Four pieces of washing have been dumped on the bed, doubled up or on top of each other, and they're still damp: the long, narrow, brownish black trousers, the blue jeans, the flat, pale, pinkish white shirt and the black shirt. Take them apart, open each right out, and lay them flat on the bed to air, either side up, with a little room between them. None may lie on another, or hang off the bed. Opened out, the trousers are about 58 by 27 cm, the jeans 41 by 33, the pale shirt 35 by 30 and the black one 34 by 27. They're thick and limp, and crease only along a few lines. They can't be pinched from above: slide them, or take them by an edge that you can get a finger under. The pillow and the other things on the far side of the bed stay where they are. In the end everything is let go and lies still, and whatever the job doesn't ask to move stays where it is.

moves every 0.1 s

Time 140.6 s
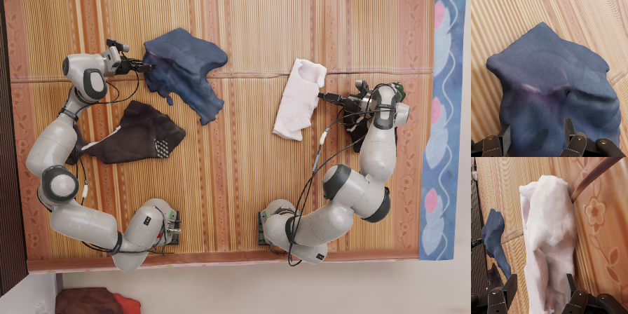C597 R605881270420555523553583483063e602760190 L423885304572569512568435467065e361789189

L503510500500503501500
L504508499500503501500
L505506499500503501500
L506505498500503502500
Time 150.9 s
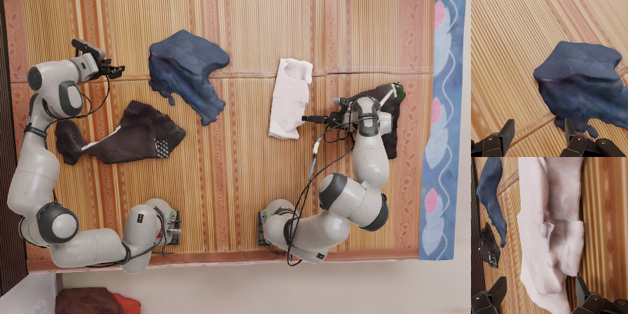C597 R588885246418556504556583496085e597752185 L398848299545586524584469456065e369755168

R503504486500494497500
R504502488500495498500
R505501490501495498500
R505500491501495498500
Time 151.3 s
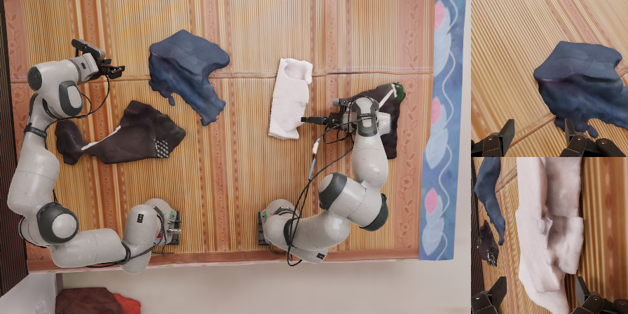C597 R588886245418557504557582496085e597752185 L398848299545586524584469456065e369755168

R505500491501495498500
R505500491500495498500
R504500493500496498500
R502499496
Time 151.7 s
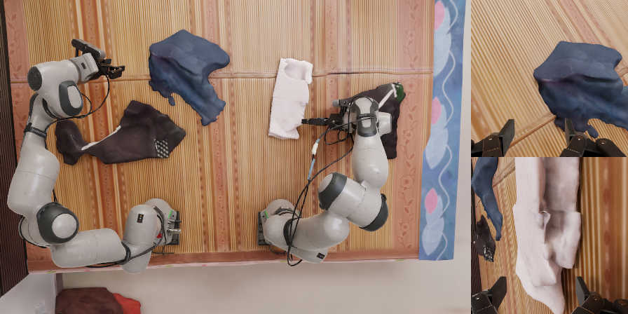C597 R589886243419558501558581498085e597752185 L398848299545586524584469456065e369755168

R500498498
hold
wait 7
R495500500
R489501499
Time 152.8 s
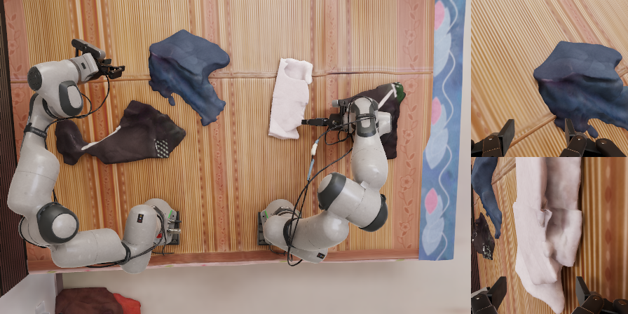C597 R589886242419559500559581499085e596751185 L398848299545586524584469456065e369755168

R485501499
R482501500
R482501502
R482501504
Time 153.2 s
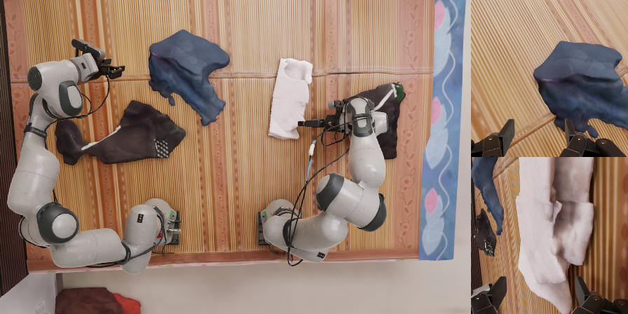C597 R585886240419558497558581499085e594751185 L398848299545586524584469456065e369755168

R483501506502503500500
R483501507502504500500
R487497508502504499500
R491493508502504499500
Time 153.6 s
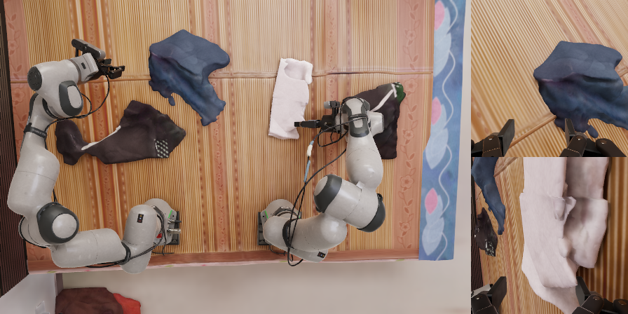C597 R581886240418558497558582499085e593750184 L398848299544586524584469456065e369755168

R494488509502503499500
R495484510502504499500
R493480510501504500500
R491478509500504500500
